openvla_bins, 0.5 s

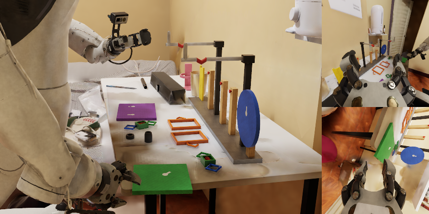R -74 181 844, 42 33 85, 38 -91 17, 45. L -81 -255 1411, 68 -15 -72, -69 20 -69, 99. Camera 445, 0 -96 -29

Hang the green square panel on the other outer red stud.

132 139 129 131 135 109 93 128 128 128 128 128 128 212
